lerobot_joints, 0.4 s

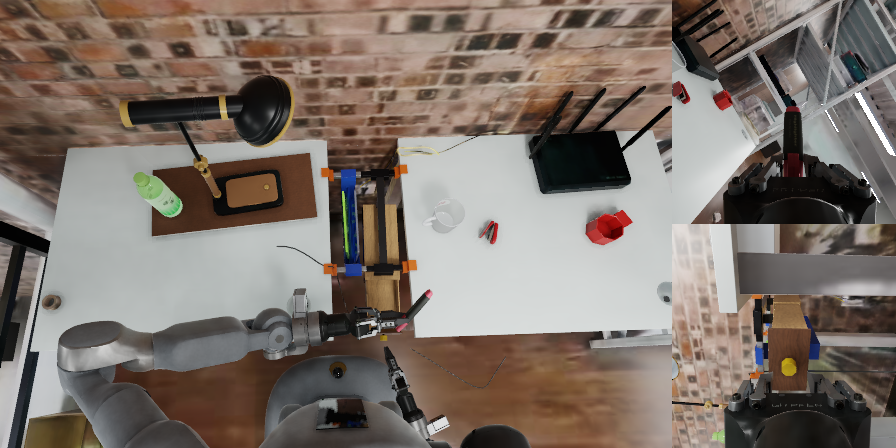R joints 72 -85 -155 64 79 -3 -68, 182 -144 -88, 96 28 0, 0 -1 -100, 42. L joints 22 -41 70 -113 -103 -8 28, 247 -148 218, 6 -100 7, -51 3 86, 24. Camera 168 5 1148, 31 -1 -95, -4 -100 0
{"right_j1.pos": 72.3, "right_j2.pos": -84.9, "right_j3.pos": -155.4, "right_j4.pos": 63.6, "right_j5.pos": 79.4, "right_j6.pos": -2.8, "right_j7.pos": -68.3, "right_grip.pos": 41, "left_j1.pos": 21.7, "left_j2.pos": -41.1, "left_j3.pos": 70.3, "left_j4.pos": -112.5, "left_j5.pos": -103.4, "left_j6.pos": -8.4, "left_j7.pos": 28.0, "left_grip.pos": 24}

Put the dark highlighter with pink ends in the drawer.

{"right_j1.pos": 72.1, "right_j2.pos": -84.7, "right_j3.pos": -155.4, "right_j4.pos": 64.0, "right_j5.pos": 79.3, "right_j6.pos": -2.8, "right_j7.pos": -68.3, "right_grip.pos": 41, "left_j1.pos": 21.9, "left_j2.pos": -41.2, "left_j3.pos": 70.5, "left_j4.pos": -112.3, "left_j5.pos": -103.4, "left_j6.pos": -8.4, "left_j7.pos": 28.0, "left_grip.pos": 0}
